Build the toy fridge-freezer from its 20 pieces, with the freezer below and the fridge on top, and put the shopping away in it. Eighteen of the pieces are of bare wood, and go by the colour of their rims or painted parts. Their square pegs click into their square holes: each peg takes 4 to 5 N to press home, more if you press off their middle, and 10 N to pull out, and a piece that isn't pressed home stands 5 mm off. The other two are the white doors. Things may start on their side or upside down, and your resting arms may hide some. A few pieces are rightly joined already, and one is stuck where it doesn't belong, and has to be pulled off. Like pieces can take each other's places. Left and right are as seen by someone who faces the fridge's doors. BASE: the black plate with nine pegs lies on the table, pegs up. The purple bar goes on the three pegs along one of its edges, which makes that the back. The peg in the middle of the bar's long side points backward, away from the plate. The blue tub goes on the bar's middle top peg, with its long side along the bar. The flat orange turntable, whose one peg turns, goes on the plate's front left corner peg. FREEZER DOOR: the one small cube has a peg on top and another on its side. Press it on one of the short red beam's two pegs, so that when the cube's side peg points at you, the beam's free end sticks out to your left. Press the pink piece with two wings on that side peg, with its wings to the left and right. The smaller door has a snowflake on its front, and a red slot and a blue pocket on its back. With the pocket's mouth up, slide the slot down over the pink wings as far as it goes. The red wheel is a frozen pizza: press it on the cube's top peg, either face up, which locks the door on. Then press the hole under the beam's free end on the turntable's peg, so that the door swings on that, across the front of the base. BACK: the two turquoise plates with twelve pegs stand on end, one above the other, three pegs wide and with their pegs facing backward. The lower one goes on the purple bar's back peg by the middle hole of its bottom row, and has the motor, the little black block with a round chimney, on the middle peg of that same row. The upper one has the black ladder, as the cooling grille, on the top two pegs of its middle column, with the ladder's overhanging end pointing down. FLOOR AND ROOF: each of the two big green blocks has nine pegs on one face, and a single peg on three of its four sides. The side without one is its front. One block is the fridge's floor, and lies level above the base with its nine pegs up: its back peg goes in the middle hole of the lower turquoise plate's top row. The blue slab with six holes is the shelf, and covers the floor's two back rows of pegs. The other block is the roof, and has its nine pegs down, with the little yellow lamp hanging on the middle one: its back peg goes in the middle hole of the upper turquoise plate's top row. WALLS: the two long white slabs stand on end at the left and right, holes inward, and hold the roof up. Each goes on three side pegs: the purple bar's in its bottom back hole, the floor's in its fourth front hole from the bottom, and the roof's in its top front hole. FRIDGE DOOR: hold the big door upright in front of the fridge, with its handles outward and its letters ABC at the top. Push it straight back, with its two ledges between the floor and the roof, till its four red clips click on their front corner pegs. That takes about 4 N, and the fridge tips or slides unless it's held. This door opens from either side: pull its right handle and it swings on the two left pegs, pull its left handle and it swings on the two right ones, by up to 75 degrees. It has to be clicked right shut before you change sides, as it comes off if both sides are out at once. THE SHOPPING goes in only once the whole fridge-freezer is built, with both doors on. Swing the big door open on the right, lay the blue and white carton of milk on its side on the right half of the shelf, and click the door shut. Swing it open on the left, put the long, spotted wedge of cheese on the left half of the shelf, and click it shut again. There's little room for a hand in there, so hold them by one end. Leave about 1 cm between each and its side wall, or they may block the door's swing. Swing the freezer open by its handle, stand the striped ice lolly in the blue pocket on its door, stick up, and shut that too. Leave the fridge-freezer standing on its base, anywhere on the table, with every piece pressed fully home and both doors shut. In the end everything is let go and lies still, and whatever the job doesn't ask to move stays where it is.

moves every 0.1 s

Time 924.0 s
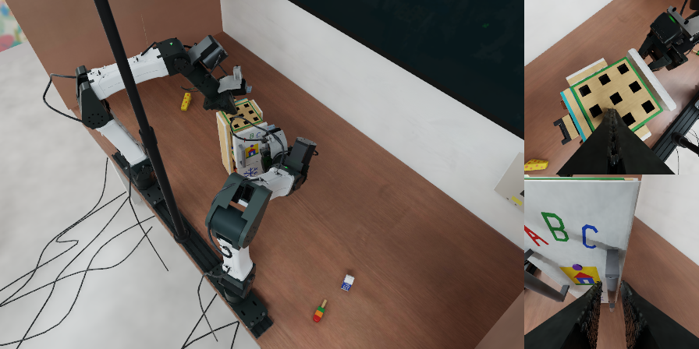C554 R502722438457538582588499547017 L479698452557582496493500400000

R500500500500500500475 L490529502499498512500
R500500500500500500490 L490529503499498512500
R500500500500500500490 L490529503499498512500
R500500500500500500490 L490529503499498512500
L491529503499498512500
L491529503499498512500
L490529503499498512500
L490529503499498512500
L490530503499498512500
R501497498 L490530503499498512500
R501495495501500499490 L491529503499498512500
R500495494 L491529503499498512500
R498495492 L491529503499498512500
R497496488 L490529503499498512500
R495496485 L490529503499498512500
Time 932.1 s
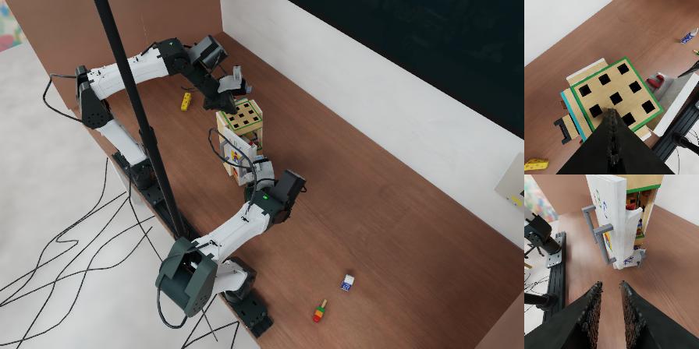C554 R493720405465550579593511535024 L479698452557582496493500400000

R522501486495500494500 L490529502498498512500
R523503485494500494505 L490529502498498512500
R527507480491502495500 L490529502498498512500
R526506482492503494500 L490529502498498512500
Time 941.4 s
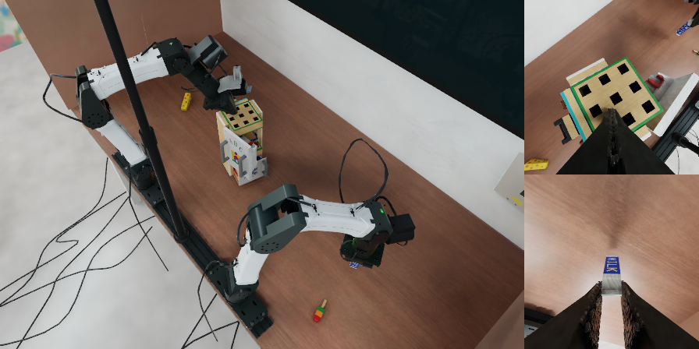C554 R566745354505600508594498466021 L479698452557582496493500400000

R504479550520499492490 L491529502498498512500
R500479551521498493490 L491529503498498512500
R498479553522498493490 L491529502499498512500
R496480549521498494490 L490529502499498512500
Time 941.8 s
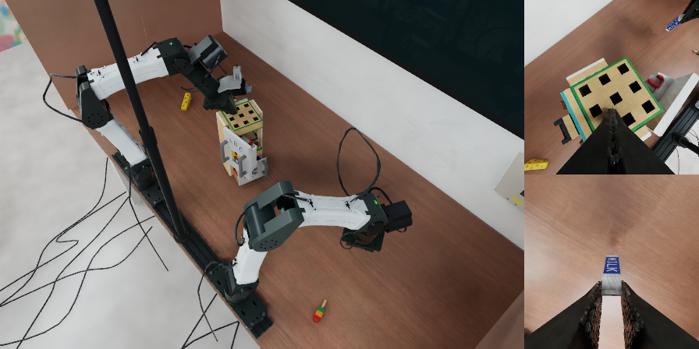C554 R570742369513595527595496468021 L479698452557582496493500400000

R491479550522496496490 L490529502499498512500
R490477551523495496490 L490529502498498512500
R489477546521495497490 L491529502498498512500
R485475547522494498490 L491529502499498512500
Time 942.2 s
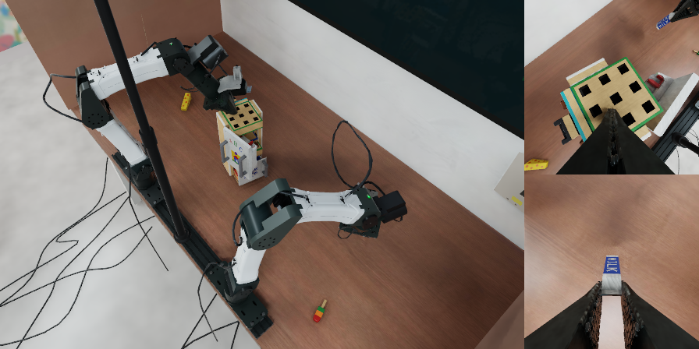C554 R570740381516589543596497472021 L479698452557582496493500400000

R483474549523493498490 L490529502499498512500
R482475545521494499490 L490529502498498512500
R478473545521492500490 L490529502498498512500
R476472546522491500490 L490529502499498512500
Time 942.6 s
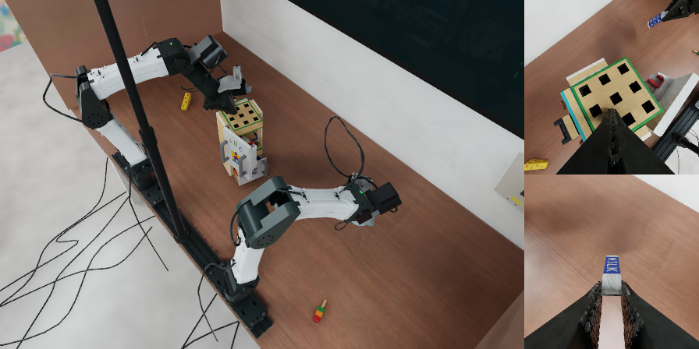C554 R567737394514580558598498479021 L479698452557582496493500400000

R477473540520492500490 L490529502499498512500
R472472539521491501490 L491530502498498512500
R469471540522489502490 L491530502498498512500
R471472534519490502490 L491529502499498512500
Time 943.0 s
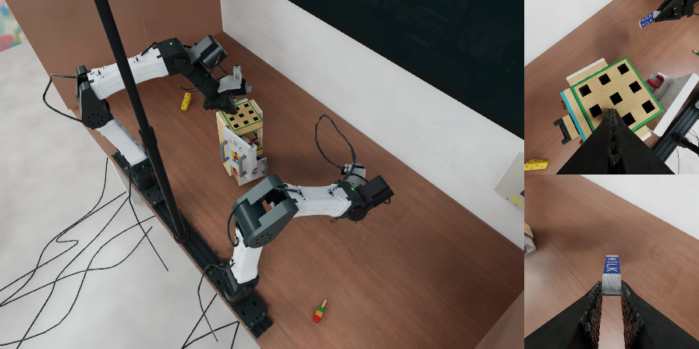C554 R563733405510569572599500487021 L479698452557582496493500400000

R466472534520488503490 L491528502499498512500
R463470535521487503490 L491528502499498512500
R466472529518488503490 L490529502499498512500
R461472527518487504490 L490530502498498512500
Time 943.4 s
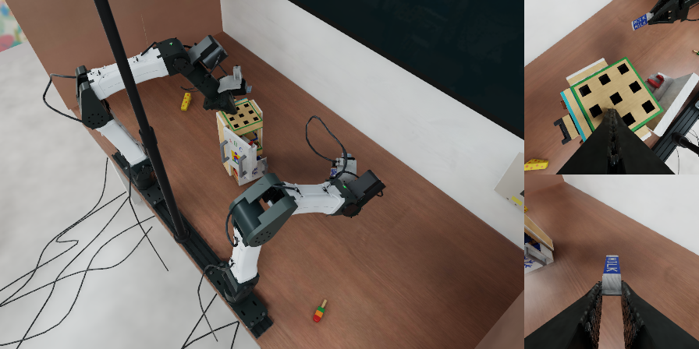C554 R557731413502558581600501496021 L479698452557582496493500400000

R458470528520485504490 L490530502498498512500
R462473522516487504490 L491529502499498512500
R457473520516485505490 L491528502499498512500
R454472520518483504490 L491529502499498512500
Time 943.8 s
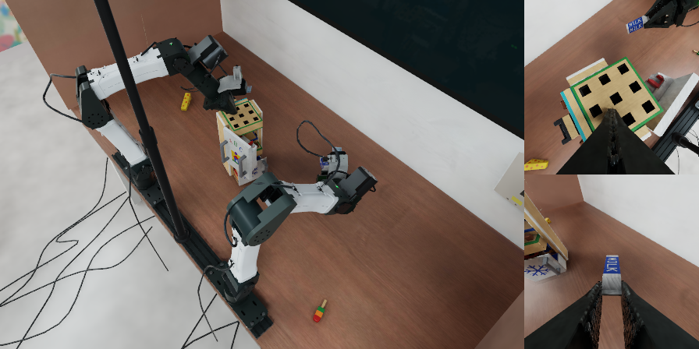C554 R550727420493547588600502507021 L479698452557582496493500400000

R459474516515485504490 L490529502498498512500
R454476513514483506490 L490529502499498512500
R450476512516481505490 L490529502499498512500
R457478509513484505490 L490529502498498512500
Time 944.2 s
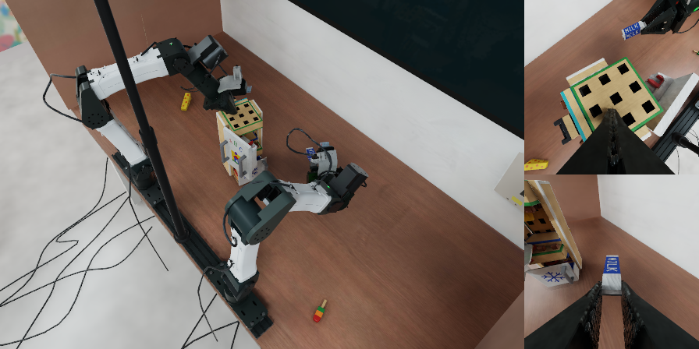C554 R540724426480534592598500521021 L479698452557582496493500400000

R453482506512482507490 L491529502498498512500
R450483505514480506490 L491530502498498512500
R441486503514477507490 L490530502498498512500
R440490499512476509490 L490529502499498512500
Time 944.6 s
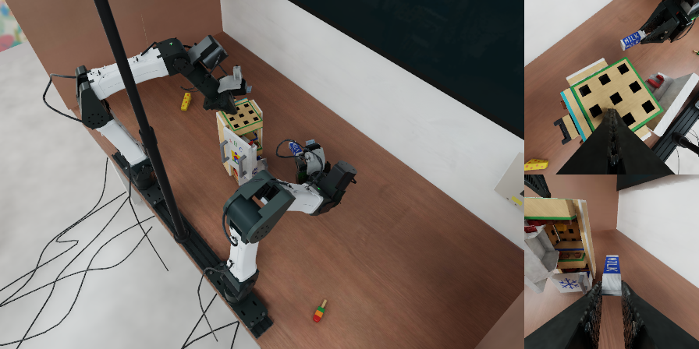C554 R527721429462520590592496539021 L479698452557582496493500400000

R453492496508481509490 L491528502499498512500
R459496495505483509490 L491529503499498512500
R463499495504485508490 L490529502498498512500
R464500496503485507490 L490529502499498512500
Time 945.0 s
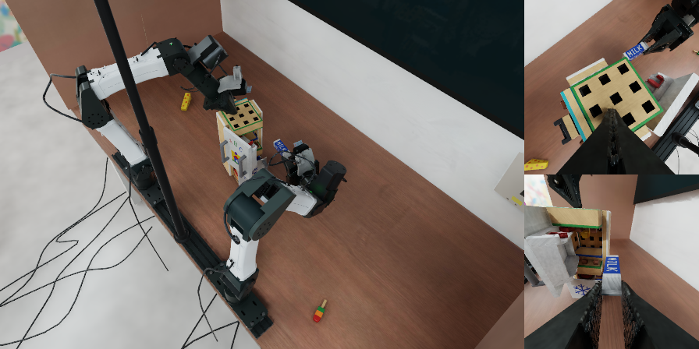C554 R517720429449511586586495551021 L479698452557582496493500400000

R468501495501487507490 L490529502499498512500
R474499495501489506490 L490529502498498512500
R478498497501492504490 L491529502499498512500
R480498500500494505490 L491529502498498512500
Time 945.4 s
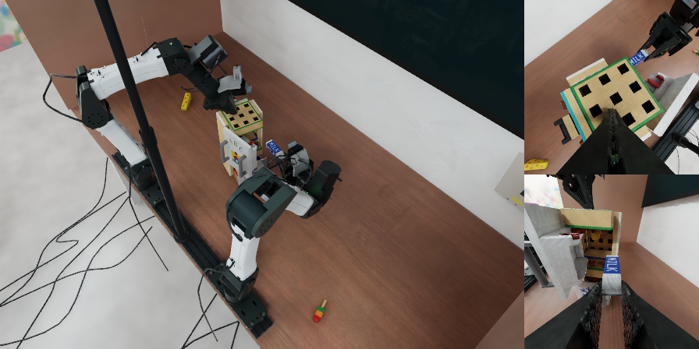C554 R513720430444508582582494557021 L479698452557582496493500400000

R480499502499494505490 L490529502498498512500
R481501502497495506490 L490529502499498512500
R483501502497496505490 L490529502499498512500
R485499501498497504490 L490530502498498512500
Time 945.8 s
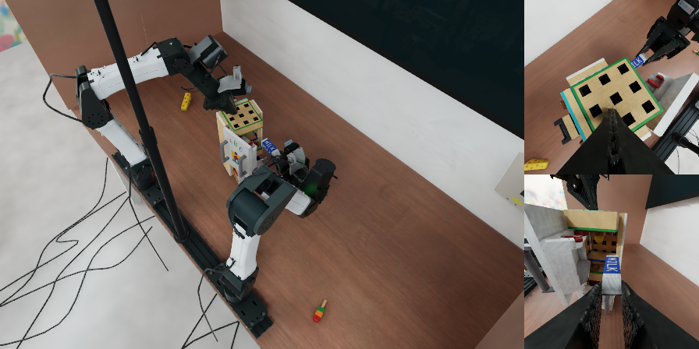C554 R510720431441507580580495559021 L479698452557582496493500400000

R488500500498498503490 L491530502498498512500
R491501499498498503490 L491529502499498512500
R492500499498498503490 L491528502499498512500
R492500499498498502490 L491529502499498512500
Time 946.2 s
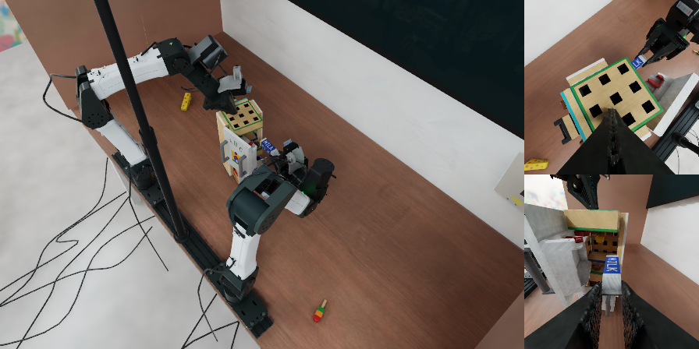C554 R509721431441507580580497560021 L479698452557582496493500400000

R492499499499498502490 L490529502498498512500
R492498499 L490529502498498512500
R492497499 L491529502499498512500
R492498499 L490529502499498512500
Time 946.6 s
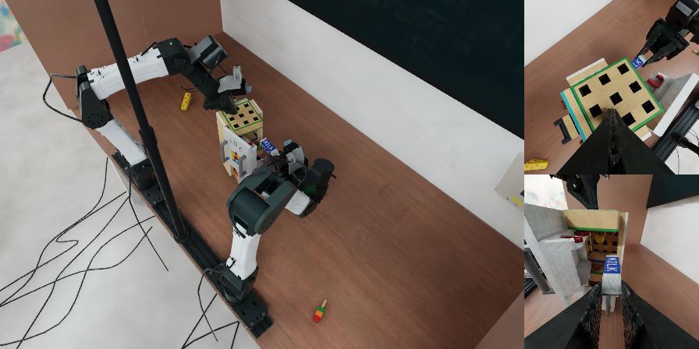C554 R509721432441507580580497560021 L479698452557582496493500400000

R492499499 L490529502498498512500
R492499499 L491529502498498512500
R492498499 L491530502498498512500
R492498499 L490529502499498512500
R492498499 L490529502499498512500
R491498499 L490529502499498512500
R492498499 L491529502498498512500
R492498499 L491529503499498512500
R492498498 L491529502499498512500
R492498499 L490529502499498512500
R492498499 L490529502498498512500
R492498499 L490529502498498512500
R492498499 L490529502499498512500
R492498499 L490529502499498512500
R493498498 L491529502498498512500
R495498498 L491529502498498512500
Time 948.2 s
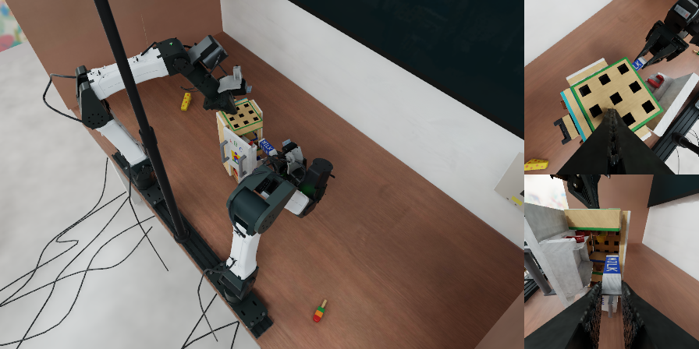C554 R508721432440507580580499560021 L479698452557582496493500400000

R497497498 L490530502499498512500
R497497499 L490529502499498512500
R497496499 L491529503499498512500
R497497499 L491529503499498512500
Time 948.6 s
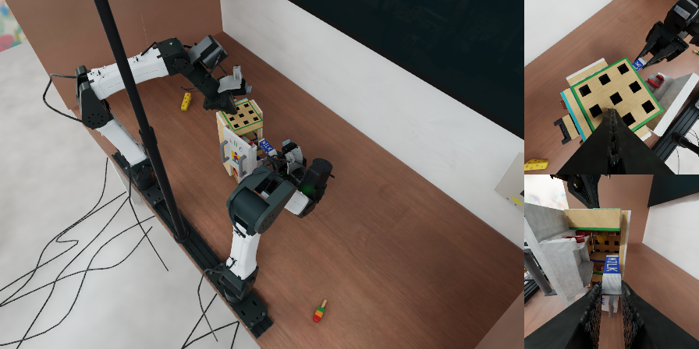C554 R507721432440507579579499561021 L479698452557582496493500400000

R498497498 L491529502499498512500
R498497498 L490529502499498512500
R498497499 L490529502498498512500
R498497498 L491529503498498512500
R498497498 L491529502499498512500
R498497499 L490529502499498512500
R498497499 L490529502499498512500
R498497499 L490530502498498512500
R498497499 L491530502498498512500
R498497499 L491529502499498512500
R498497499 L491528502499498512500
R498497499 L491529502499498512500
R498497499 L490529502499498512500
R499496499 L490529502499498512500
R499496499 L491529503499498512500
R499496499 L491529503498498512500
R499496499 L490529502498498512500
R499496499 L490529502499498512500
R499496499 L490529502499498512500
R499496499 L490529502498498512500
R500496499 L491530502498498512500
R500497499 L491530502499498512500
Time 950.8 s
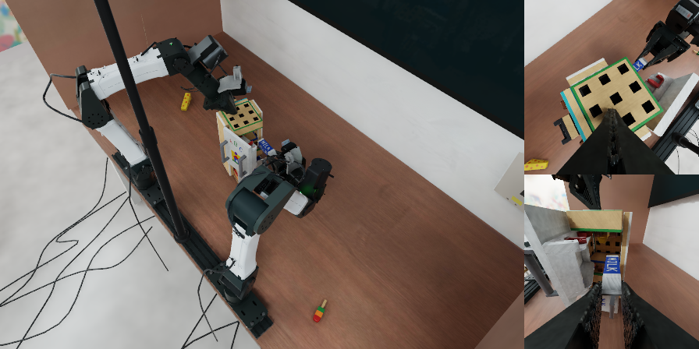C554 R507721431439506579579498561021 L479698452557582496493500400000

L490529502499498512500
L491528502499498512500
L491529503499498512500
R498501502 L491529502499498512500
R497503504499500501490 L490529502499498512500
R496505506 L490529502499498512500
R498506505 L491529503499498512500
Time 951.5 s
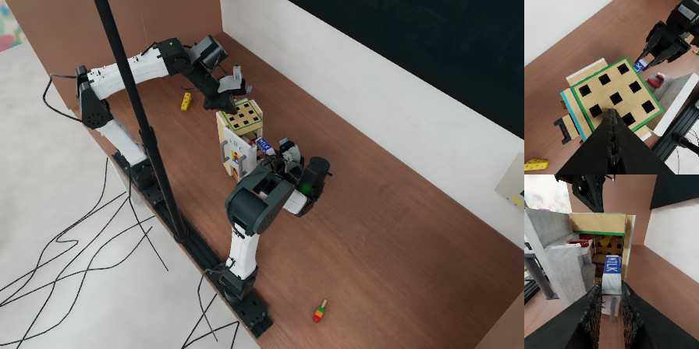C554 R505720432438506578578497562021 L479698452557582496493500400000

R498508506497502502490 L491529503498498512500
R498509508497502502490 L491529502499498512500
R498509509498502502490 L490529502499498512500
R499509510498503502490 L490529502498498512500
